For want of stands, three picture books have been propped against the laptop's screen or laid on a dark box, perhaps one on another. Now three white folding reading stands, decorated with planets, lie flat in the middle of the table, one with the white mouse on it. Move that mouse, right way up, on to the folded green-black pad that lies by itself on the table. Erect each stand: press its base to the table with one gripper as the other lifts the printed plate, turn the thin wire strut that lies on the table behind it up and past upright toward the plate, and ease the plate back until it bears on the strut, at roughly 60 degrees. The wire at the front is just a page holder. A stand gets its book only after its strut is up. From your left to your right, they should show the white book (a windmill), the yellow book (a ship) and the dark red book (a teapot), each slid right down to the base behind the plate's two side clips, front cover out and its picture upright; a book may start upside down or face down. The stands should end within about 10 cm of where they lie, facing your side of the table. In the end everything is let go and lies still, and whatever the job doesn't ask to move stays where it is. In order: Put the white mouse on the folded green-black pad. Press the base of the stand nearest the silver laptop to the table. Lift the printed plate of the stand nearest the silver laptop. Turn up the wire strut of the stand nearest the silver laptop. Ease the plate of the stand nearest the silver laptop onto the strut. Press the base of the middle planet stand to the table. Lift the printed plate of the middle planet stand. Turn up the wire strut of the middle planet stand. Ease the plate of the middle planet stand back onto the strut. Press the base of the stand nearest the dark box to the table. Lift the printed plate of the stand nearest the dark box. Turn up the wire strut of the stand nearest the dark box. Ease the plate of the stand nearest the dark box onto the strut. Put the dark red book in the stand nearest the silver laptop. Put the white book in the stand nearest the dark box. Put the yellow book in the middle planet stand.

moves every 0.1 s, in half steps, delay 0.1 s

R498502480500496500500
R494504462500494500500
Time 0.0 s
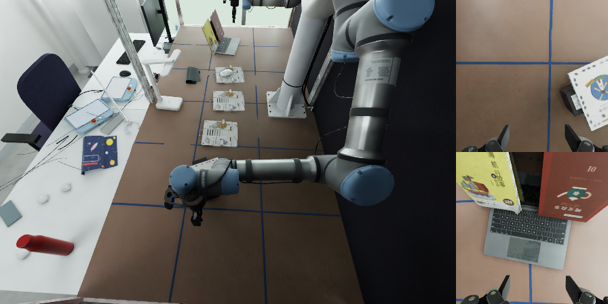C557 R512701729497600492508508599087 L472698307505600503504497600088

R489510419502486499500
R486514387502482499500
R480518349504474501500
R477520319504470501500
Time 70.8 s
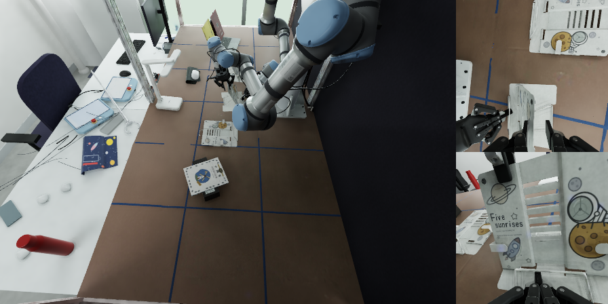C557 R524742522431564466478526594000 L498710513521598501403521491032

R506496505 L489418504
R503498503 L489438504
R503500503 L490456503
L492472502
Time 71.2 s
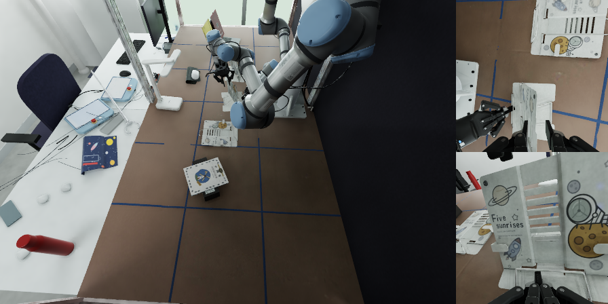C557 R525741523431564466478526594000 L497700513521598501403521491032

L495482504
L495486504
L497490503
L497494503
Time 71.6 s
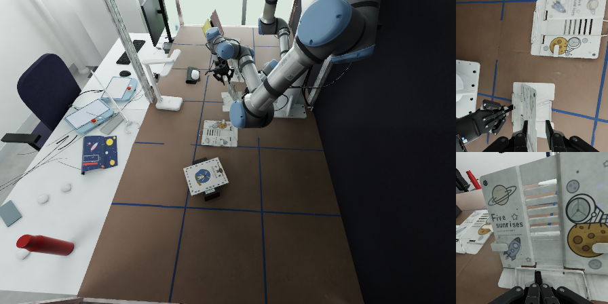C557 R525741523431564466478526594000 L497698513521598501403521491032

L498496501
hold
hold
hold
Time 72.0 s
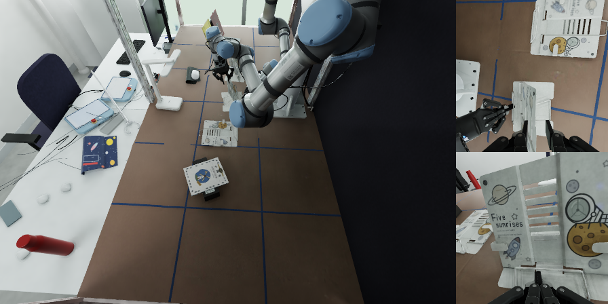C557 R525741523431564466478526594000 L496697514521598502403521492032

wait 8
R508482504 L493512485499500498509
R518464509 L485520473500502494509
R529436497498488492500 L466538446501504489509
R535416485497476484500 L448550420501504483509
R523420445495452470500 L430568392502506479500
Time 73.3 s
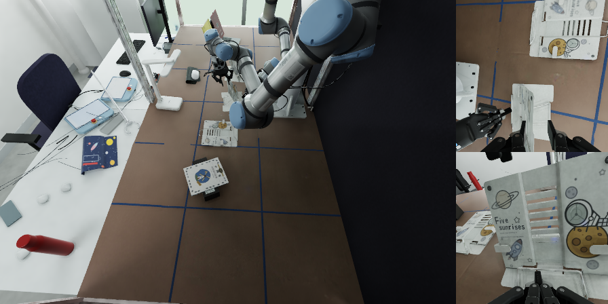C557 R526737523432565465477527594000 L495700511523597502403523492040

R507432410493434458500 L418580371500508475500
R486444368491422452500 L408590355502508472500
R473450334488418447500 L403594346501510470500
R458458312491434457500 L400596343501510470500
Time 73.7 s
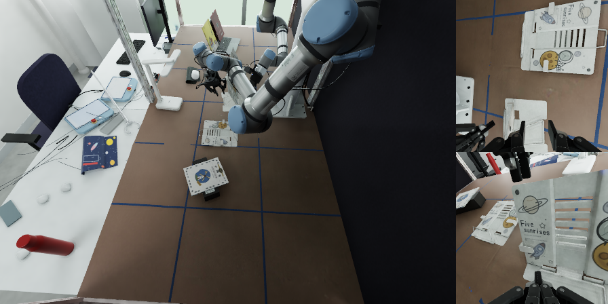C557 R528729513454573450461534585000 L486709496532595501406532495041

R446466301491452465500 L400598341501510470500
R436484304495470478500 L403594346501508470500
R431502308501484489500 L407592351501508470500
R433524332504492501500 L417586377501506477500
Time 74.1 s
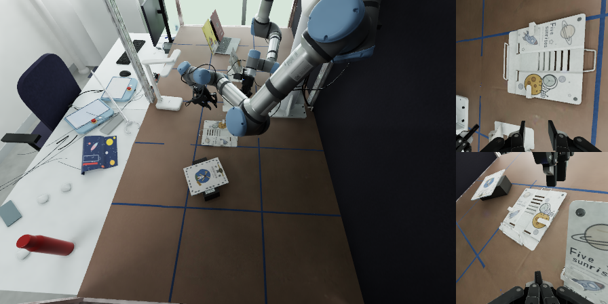C557 R522726490478576439448544574000 L474722477544590499410544500041

R438542356507496508500 L426582404502504480500
R449546390507498510500 L442572436502502487500
R458544419507500510500 L455564462502502493500
R473532448505500509500 L469542482
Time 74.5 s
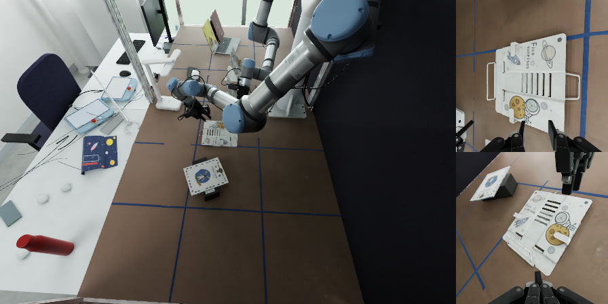C557 R515730473479577440446542573000 L466731465552586498414552501041

R486520469504500505500 L479526494
R495512483 L487512500
R499506490 L492502502
R500502494 L494498502
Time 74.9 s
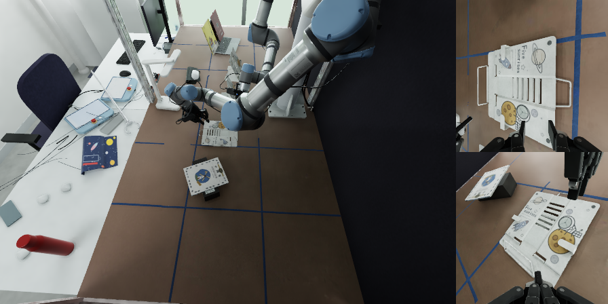C557 R512734468476578442445539574000 L463737462553585498415553502041

R501500496 L495496504
L497496503
L497496503
hold
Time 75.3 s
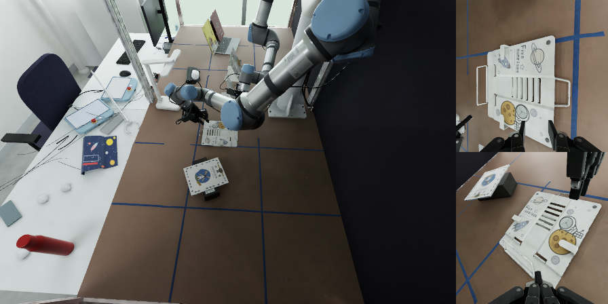C557 R512734467476578442445538574000 L463737463553585498415553502041

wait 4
R503508501497490505500 L496516499
R505514503495482510500 L489532499
R508526504489466518500 L489542499
R511540507487454525500 L492548500
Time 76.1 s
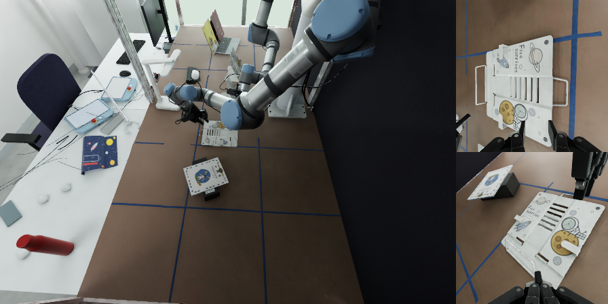C557 R512734466477577440442538572000 L461738463553585499415553502041

R509548510485452526500 L498538501
R508554512485454526500 L501528502
R505554515490466520500 L503516501
R503552516493478513500 L503510501
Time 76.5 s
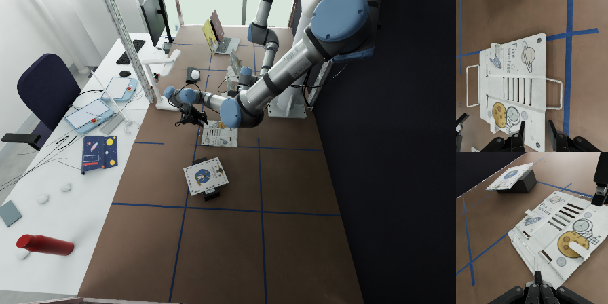C557 R514739467482571432426535557000 L460742463553585499415553502041

R500538513496488508500 L505506503
R498524507497494505500 L505506503
R497512505 L505504503
R497506503 L503504501
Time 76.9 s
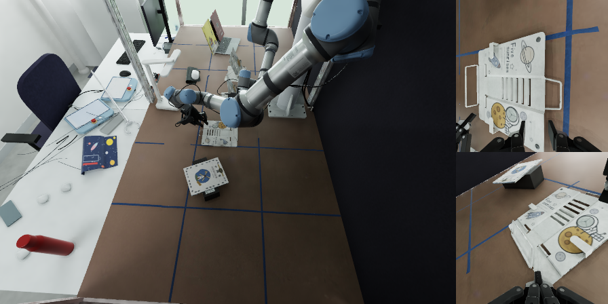C557 R515744468484569429420533550000 L460743463553585499415553502041

R496502501
hold
hold
hold
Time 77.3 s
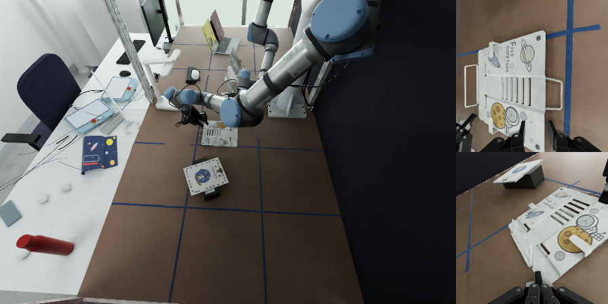C557 R514744468484568429420533550000 L461743463553585499415553502041

R498500501
R498502501
R498504501
R500506500
R500506500
R500506500
R500506500
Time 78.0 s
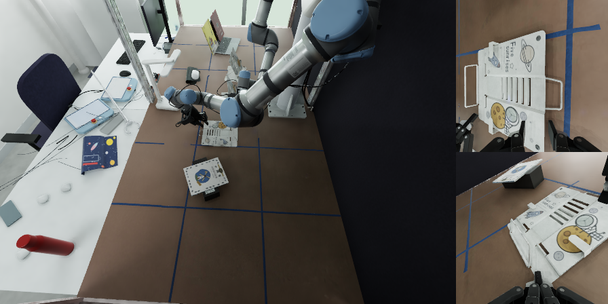C557 R514745468483568429420533550000 L461743463553585499415553502041

R500508500
R501510502
R500500500
hold
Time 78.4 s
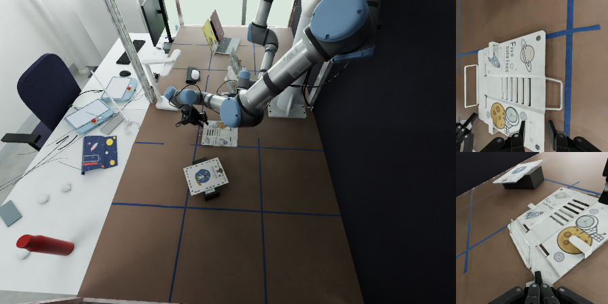C557 R514745468483568428420533550000 L461743463553585499415553502041

R501498502
hold
hold
hold
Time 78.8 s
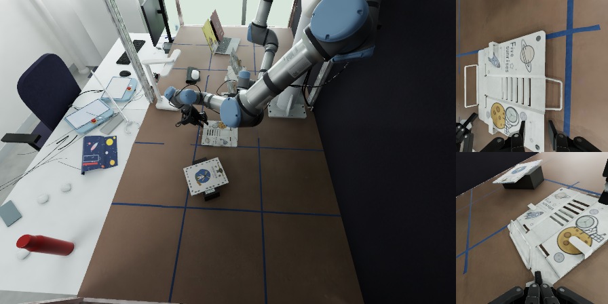C557 R514745468483568429420533550000 L461743463553585499415553502041

hold
R501502504
R501504504
R501506502 L506500500500498500500
R500508500 L513500500
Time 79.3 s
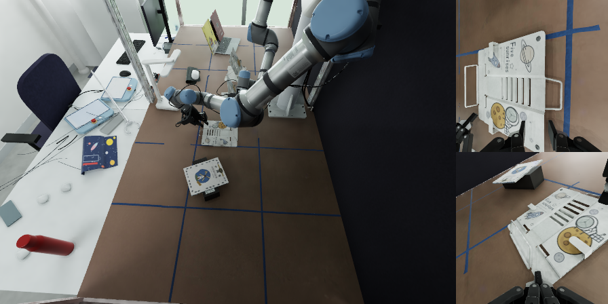C557 R514745468484568429420533550000 L461743463553585499415553502041

R500508500 L516502499
R500508500 L520504496
R499508498 L520504498
R501508497 L520504498
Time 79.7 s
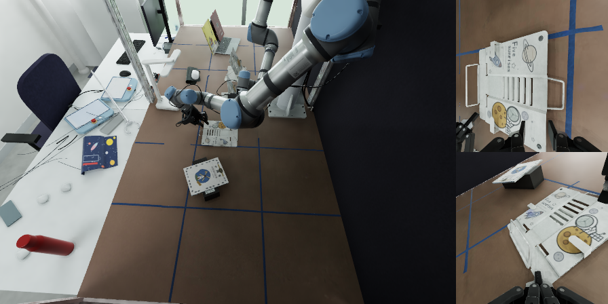C557 R514745468484568428420533550000 L462743463552585499415552502041

R502508499 L516504499
R502508499 L514504498
R503508501 L512502498
R503508501 L513498500
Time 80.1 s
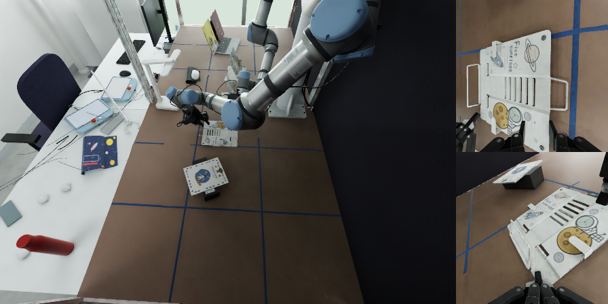C557 R514745468484568428420533550000 L463742463552585499415552502041

R503508501 L511490501
R503508501 L511482501
R503508501 L513468500
R503508501 L512456498
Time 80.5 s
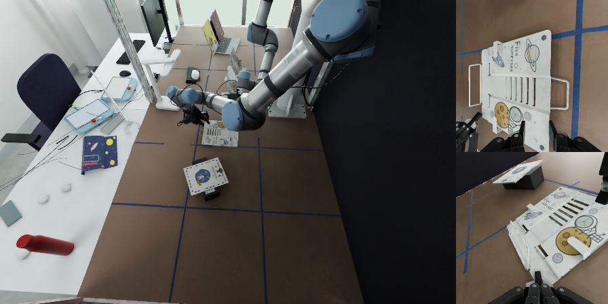C557 R514745468484568428420533550000 L464741463552585499415552502041

R503508501 L516440497
R503508501 L520430498
R503508501 L530416497
R503508501 L539406496
